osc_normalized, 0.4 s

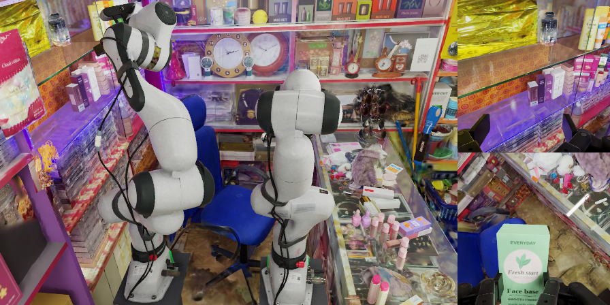R 514 -313 344, 41 1 -91, -64 -71 -30, 46. L 270 367 802, 51 76 -40, 83 -56 0, 89. Camera -889 -178 1111, 85 11 -52, 10 -99 -5

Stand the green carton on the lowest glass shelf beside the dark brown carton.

[0.125, 0.679, 0.248, -0.089, -0.165, 0.409, 0.88, 0.000, 0.000, 0.000, 0.000, 0.000, 0.000, -1.00]
